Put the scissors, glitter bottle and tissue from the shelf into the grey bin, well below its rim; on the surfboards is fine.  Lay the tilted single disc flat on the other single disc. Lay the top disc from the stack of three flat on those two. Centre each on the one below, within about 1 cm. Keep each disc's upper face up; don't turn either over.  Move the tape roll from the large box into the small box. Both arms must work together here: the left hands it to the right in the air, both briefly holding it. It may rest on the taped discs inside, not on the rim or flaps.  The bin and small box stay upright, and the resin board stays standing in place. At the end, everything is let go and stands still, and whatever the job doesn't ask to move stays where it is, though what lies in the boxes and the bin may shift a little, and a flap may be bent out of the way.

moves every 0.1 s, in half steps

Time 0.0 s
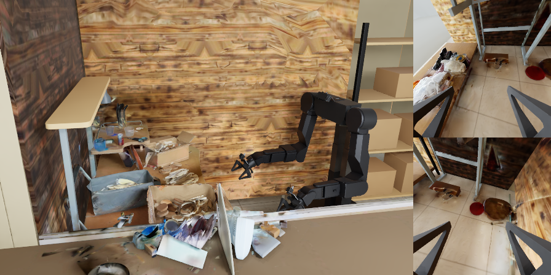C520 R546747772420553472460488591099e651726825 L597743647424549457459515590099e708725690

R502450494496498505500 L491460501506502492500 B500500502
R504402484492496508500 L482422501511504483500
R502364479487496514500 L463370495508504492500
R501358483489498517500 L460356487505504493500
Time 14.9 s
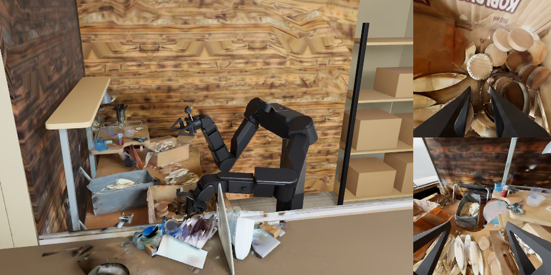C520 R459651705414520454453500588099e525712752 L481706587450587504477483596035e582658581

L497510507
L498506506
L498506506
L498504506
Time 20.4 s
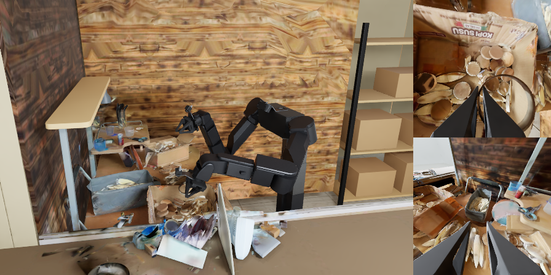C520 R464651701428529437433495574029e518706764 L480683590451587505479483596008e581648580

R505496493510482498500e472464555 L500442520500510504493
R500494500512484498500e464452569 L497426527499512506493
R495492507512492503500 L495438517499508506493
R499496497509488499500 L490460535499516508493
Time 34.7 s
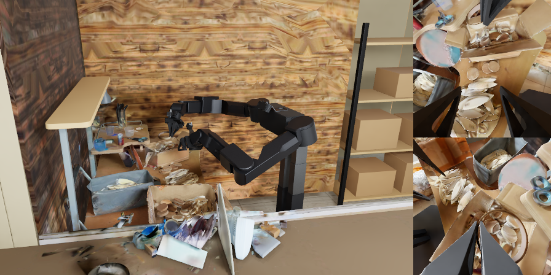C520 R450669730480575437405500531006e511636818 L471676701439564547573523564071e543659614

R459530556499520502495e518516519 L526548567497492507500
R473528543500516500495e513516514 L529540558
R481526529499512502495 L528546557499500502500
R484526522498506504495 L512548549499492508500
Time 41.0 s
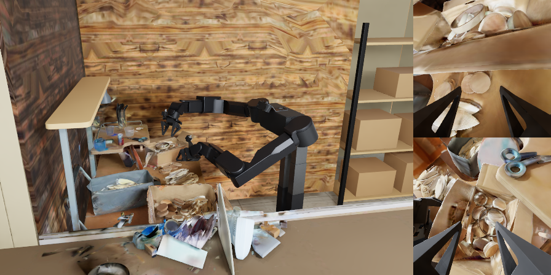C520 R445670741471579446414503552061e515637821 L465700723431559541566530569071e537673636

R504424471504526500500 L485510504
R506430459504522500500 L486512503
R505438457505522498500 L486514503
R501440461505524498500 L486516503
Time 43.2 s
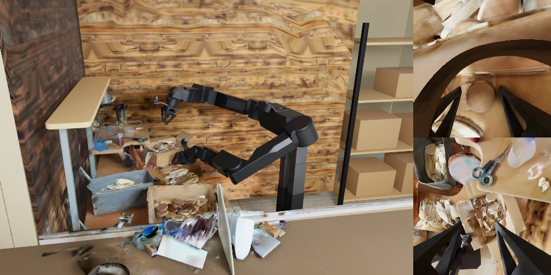C520 R443648732462591486464500593061e502615802 L458706727430558541566531569071e535672642

R501486494 L497512492
R501490494 L499512493
R501494498 L499512493
L499510493
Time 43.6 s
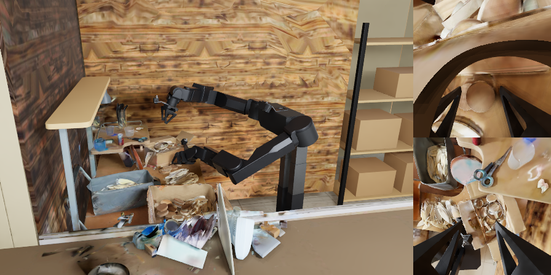C520 R443646731461591485464500593061e502615801 L458706727430558541566531569071e535672642

L499510493
L499512491497498497489
L500516489497498497489
L499514491499498497460
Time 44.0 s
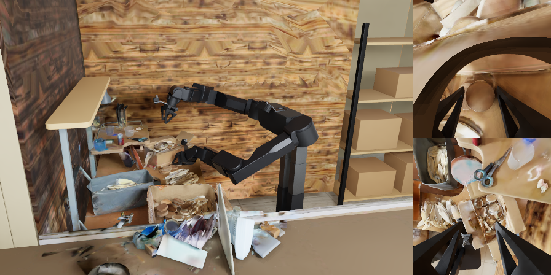C520 R443646731461591485464500593061e502615802 L458707727430558541566531568055e535672642

L499512491499498497460
L499510491499498497460
L499510491499498497460
L499510491499498497460
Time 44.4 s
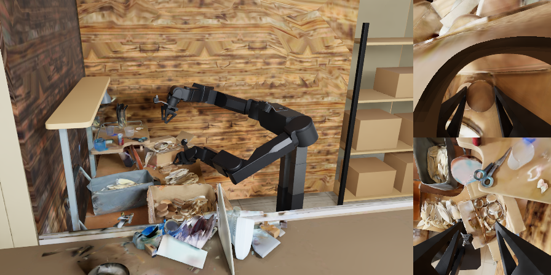C520 R443646731461591485464500593061e502615802 L458707727430558541566531569049e535672642

L499510491
L501510492
L501510494
L501510494
L501510494
L501510494
L501510494
L501510494
L498490495
L498472495502500496490
L487470486514500488490
L476470481525502482490
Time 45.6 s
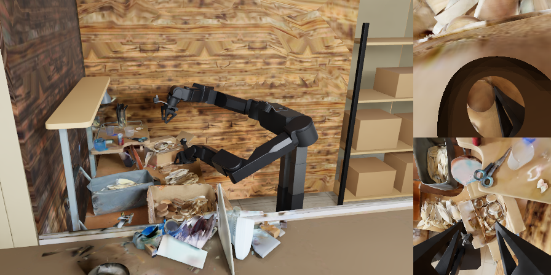C520 R443646731461591485464500593061e502615802 L460707728435562544569523568049e534671642

L468474469517496492490
L465480459511492494490
L473484471515496491490
L472480473517498492490
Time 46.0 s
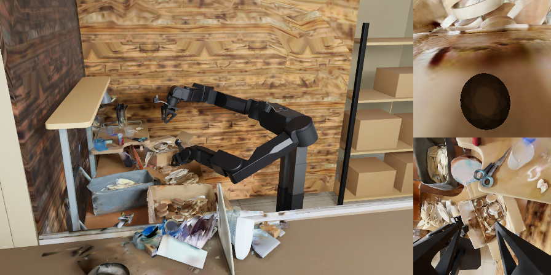C520 R443646731461591485464500593061e502615802 L456706724442563552570506571049e535671641

L474482474513496495490
L480488476507496499490
L486494483
L487500484
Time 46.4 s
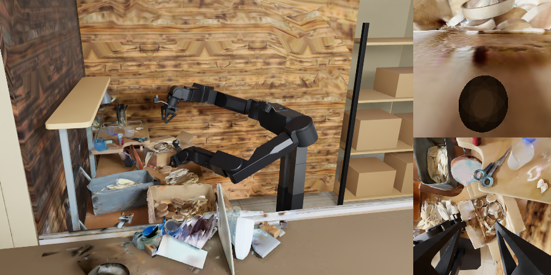C520 R443646731461591485464500593061e502615802 L454706723443562555570502571049e535671640

L489504485503498499490
L489500485
L489498485e499488493
L491500485
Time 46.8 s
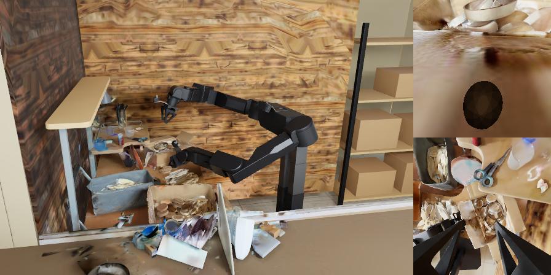C520 R443646731461591485464500593061e502615802 L454706723444561556571499571049e535671640

L493502486
L493500486
L493500486
L493500486
L493500486
L494498482
L493496480
L493498480
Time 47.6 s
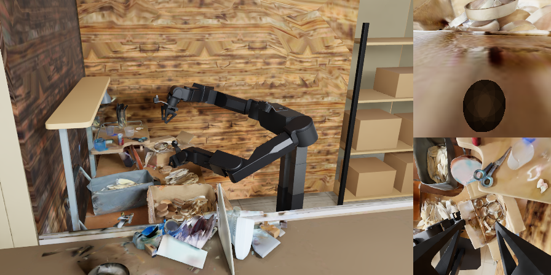C520 R443646731461591485464500593061e502615802 L453706722444561556571500571049e534670640

L493502482
L495502487
L497502488
L497502488
L496500490
L496500490
L496502490
L497502488
L496500490
L496500490
L496500490
L498502490
L498502490
L498500490
L498500490
L498500490
L498500490
L498500490
L498500490
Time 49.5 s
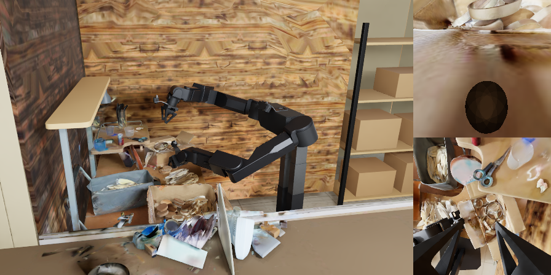C520 R443646732461591485464500593061e502615802 L452706721444561555570501571049e534670639

L499500493
L500500496
hold
hold
L499500497500498500516
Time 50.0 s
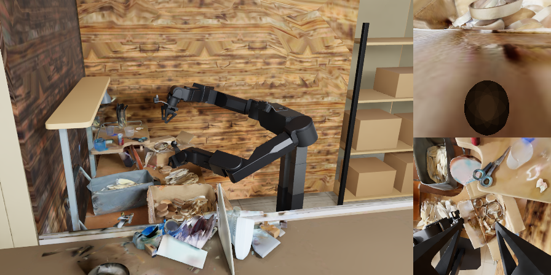C520 R443646732461591485464500593061e503615802 L452706721444561555570501571049e534670639

L499500497500498500516
L501500498500500500514
L504496510
L504496510
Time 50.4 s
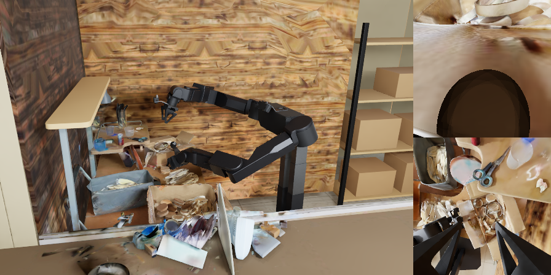C520 R443646732461591485464500593061e503615802 L452707719443562554569501572062e535670638

L504496510
L504496510
L518476499
L530456486
L529438473503504503515
L522428474507504505515
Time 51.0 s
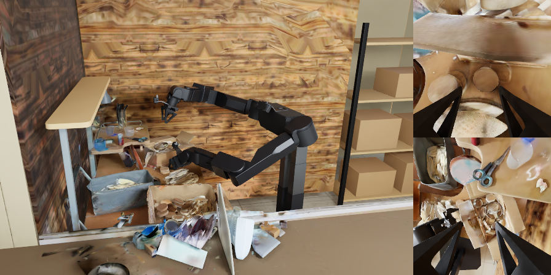C520 R443646732461591485464500593061e503615802 L456704712444565552568500573072e537669632

L499432471506504507509
L481444462505506509500
L479462472504502506500
L472482475
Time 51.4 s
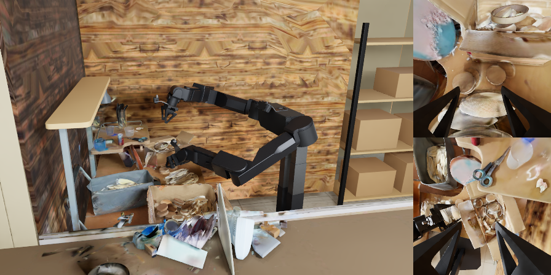C520 R443646732461591485464500593061e503615802 L453699704443563553569501572076e538666626

L472492488
L472498504
L477500518
L490494533
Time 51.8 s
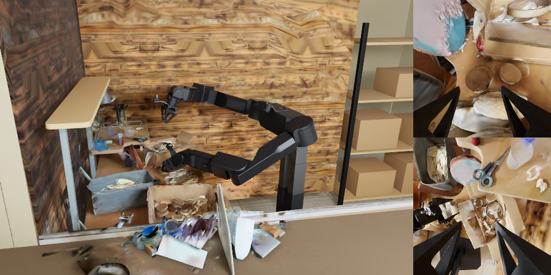C520 R443646732461591485464500593061e502615802 L449701698442563552567500574076e538665626

L496492546503506503500
L495496543501508503500
L494500539501506503500
L495494533
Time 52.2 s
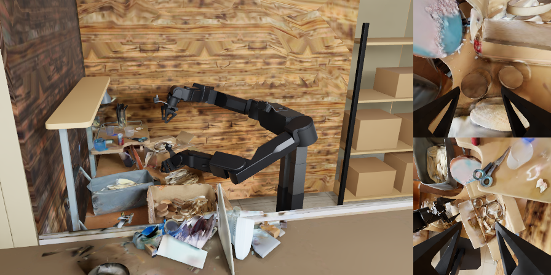C520 R443646732461591485464500593061e502615802 L447703701443563553568500574076e536665629

L497492533
L498496536
L498498540501506503500
L498498540501506503500
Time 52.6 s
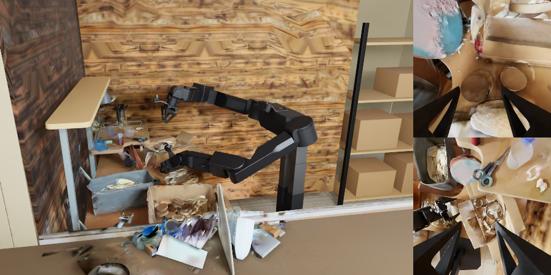C520 R443646732461591485464500593061e502615802 L446705702442563552568501574076e536665631

L498494536501506503500
L501490533504506502500
L502488531503504503500
L504486532503504503500
